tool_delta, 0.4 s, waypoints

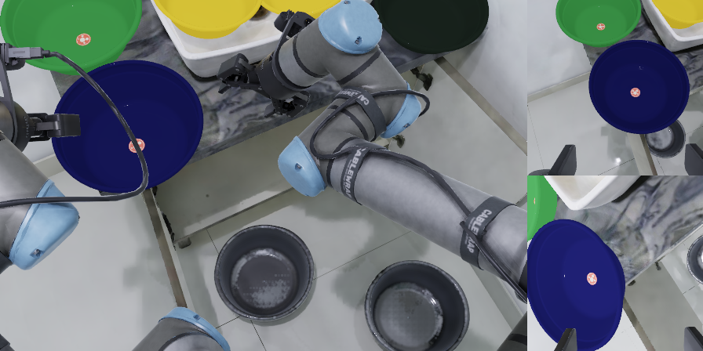R -34 919 561, -49 86 15, 83 52 -22, 88. L -311 730 402, -3 87 48, 100 -1 7, 87. Camera 1160, 0 91 41, 100 0 0

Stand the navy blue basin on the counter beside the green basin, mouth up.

R514501450501500500500 L500500500500500500501
